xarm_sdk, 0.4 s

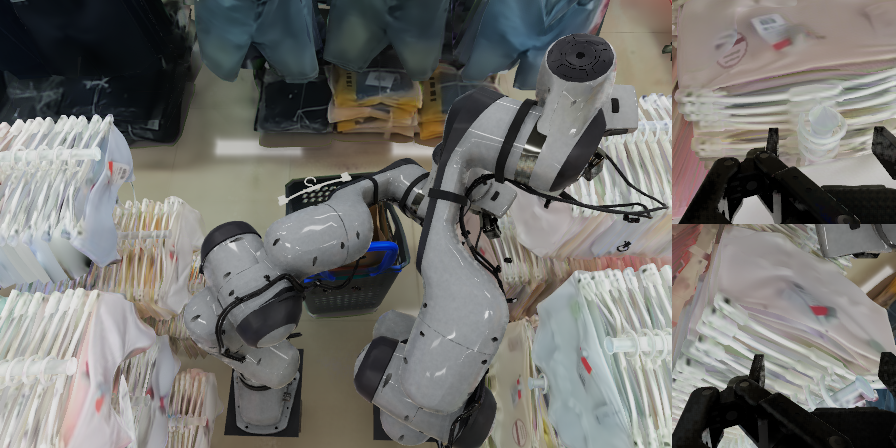R 261 -385 1299, 28 -33 -90, 77 64 1, 88. L 311 -369 985, 10 -48 -87, 99 8 7, 74. Camera -260 -13 1983, 48 2 -88, 3 -100 -1
right.set_servo_cartesian([261.3, -385.3, 1298.8, 179.6, 25.8, 129.3])
right.set_gripper_position(850)
left.set_servo_cartesian([311.0, -369.2, 984.7, 175.1, 29.3, 92.0])
left.set_gripper_position(716)

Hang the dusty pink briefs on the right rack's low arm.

right.set_servo_cartesian([261.1, -385.3, 1298.7, 179.6, 25.8, 129.3])
left.set_servo_cartesian([312.0, -376.4, 974.0, 175.0, 29.3, 92.0])
left.set_gripper_position(712)
